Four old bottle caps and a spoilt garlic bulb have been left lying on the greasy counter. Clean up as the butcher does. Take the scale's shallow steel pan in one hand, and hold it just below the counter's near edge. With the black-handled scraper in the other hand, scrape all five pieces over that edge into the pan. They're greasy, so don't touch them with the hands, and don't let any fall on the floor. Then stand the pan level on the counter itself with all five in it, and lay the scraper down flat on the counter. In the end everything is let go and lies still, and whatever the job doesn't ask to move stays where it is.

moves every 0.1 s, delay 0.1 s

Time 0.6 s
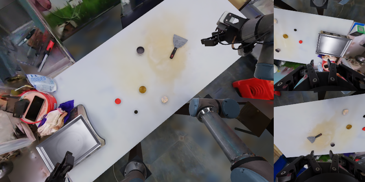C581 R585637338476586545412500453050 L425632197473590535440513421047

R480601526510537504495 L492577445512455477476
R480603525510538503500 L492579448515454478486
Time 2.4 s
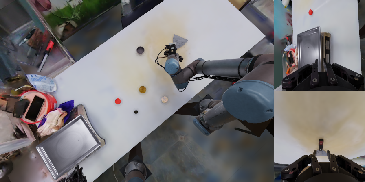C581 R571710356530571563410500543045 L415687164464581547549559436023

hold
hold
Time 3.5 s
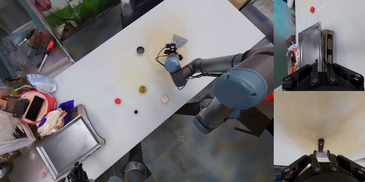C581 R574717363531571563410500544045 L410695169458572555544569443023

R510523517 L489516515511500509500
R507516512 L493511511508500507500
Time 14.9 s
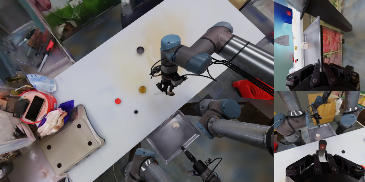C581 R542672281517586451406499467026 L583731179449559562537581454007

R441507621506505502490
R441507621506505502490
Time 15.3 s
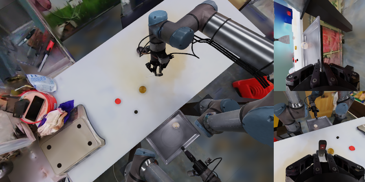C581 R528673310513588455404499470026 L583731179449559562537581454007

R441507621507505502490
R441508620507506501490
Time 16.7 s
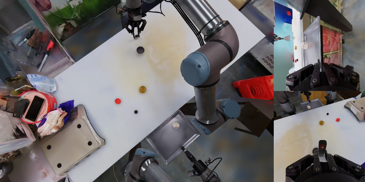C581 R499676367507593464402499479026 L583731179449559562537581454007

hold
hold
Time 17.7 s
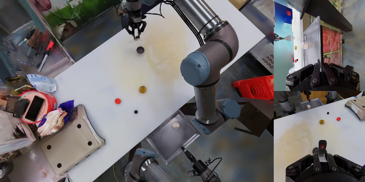C581 R499682367507593463402499479026 L583731179449559562537580454007

R505529479488500498490
R506517467483500497490
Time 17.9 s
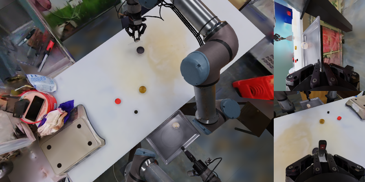C581 R500685367507592462402499479026 L583731179449559562537580454007

R508506458479500496490
R509500450478500496490
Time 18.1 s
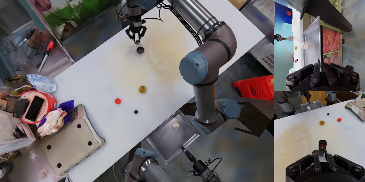C581 R501688362509588454402499479026 L583731179449559562537580454007

R510497445479500496490
R512497436484499497490
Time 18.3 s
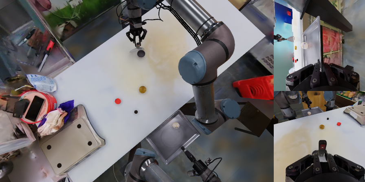C581 R502688356510584446402499480026 L583731179449559562537580454007

R513498428489499498490
R515496422494498499490
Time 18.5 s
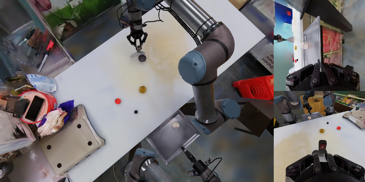C581 R504688348512579440402499479026 L583731179449559562537580454007

R516497418497498500490
R517498416
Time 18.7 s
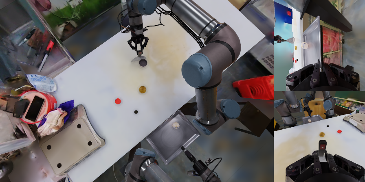C581 R505688339512578439402499479026 L583731179449559562537580454007

R517498415500498500490
R518498415500497500490
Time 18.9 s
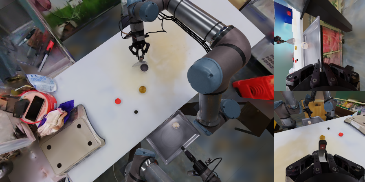C581 R507688331513578438402499478026 L583731179449559562537580454007

R518498415500497500490
R519499415500496500490
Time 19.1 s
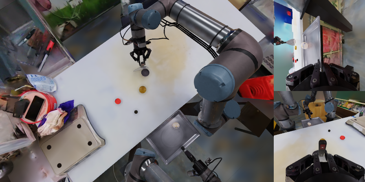C581 R510688319514578438403499477026 L583731179449559562537580454007

R520499415500496500490
R520499415500496501490
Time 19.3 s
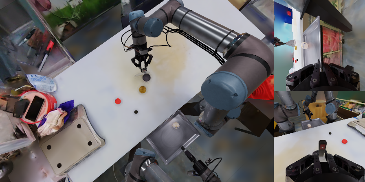C581 R512688308515577439403499475026 L583731179449559562537580454007

R521499415500496501490
R522499415500496501490
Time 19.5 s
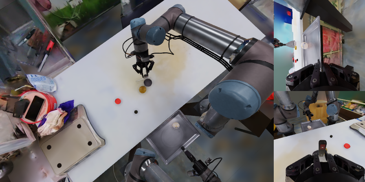C581 R514688298516577439404499474026 L583731179449559562537580454007

R523499415500495501490
R524499416501495500490
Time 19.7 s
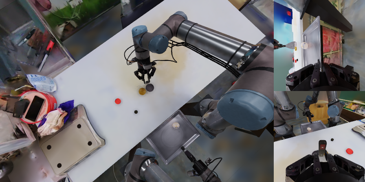C581 R517688288517577439404499472026 L583731179449559562537580454007

R525499416501494500490
R526499417501494500490
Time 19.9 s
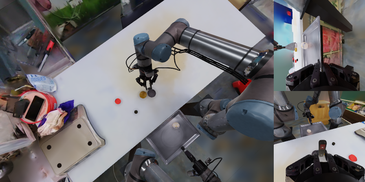C581 R520688278518578440405499470026 L583731179449559562537580454007

R526499417500494500490
R527499417500494500490
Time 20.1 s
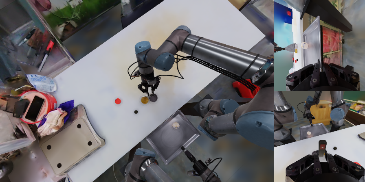C581 R523688268520578440406499467026 L583731179449559562537580454007

R528499417500494501490
R530499418500493501490
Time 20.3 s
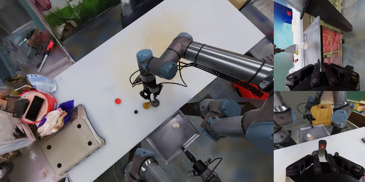C581 R526687258521578441406499465026 L583731179449559562537580454007

R531499419500493501490
R533500419500493500490
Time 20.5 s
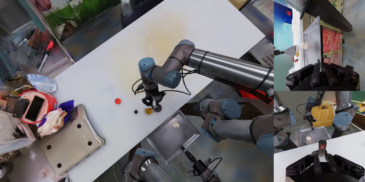C581 R529687251523578441407499463026 L583731179449559562537580454007

R534500420500493500490
R535500420500493500490
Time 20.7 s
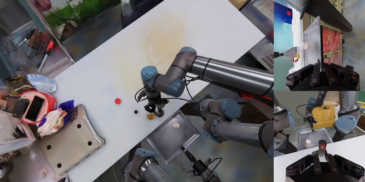C581 R534687239525578442409499460026 L583731179449559562537580454007

R536501420500493500490
R537502421500493501490
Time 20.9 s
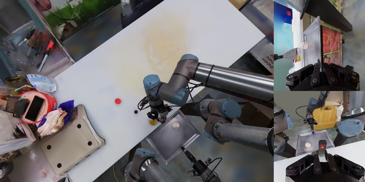C581 R538688229527578443410499457026 L583731179449559562537580454007

R538504422500493501490
R540505423500493501490
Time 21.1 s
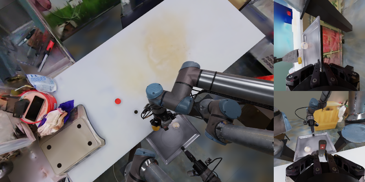C581 R542688220528578444411499454026 L583731179449559562537580454007

R541506423500493500490
R533484439500494500490
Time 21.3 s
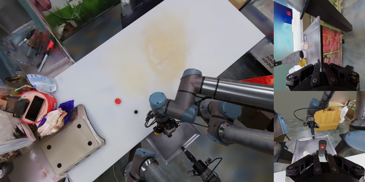C581 R547689210530578445412499452026 L583731179449559562537580454007

R524462455500495500490
R506443483
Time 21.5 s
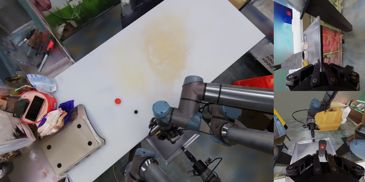C581 R551687203531578445414499450026 L583731179449559562537580454007

R491431506
R473443530
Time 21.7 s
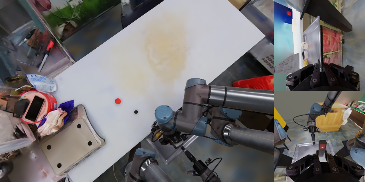C581 R552680201532578446414499448026 L583731179449559562537580454007

R461458548
R462475548
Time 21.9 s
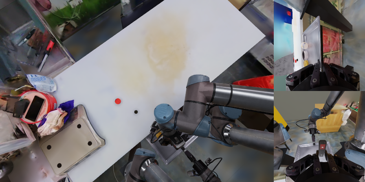C581 R548673205532578446415499448026 L583731179449559562537580454007

R466487544
R476493530
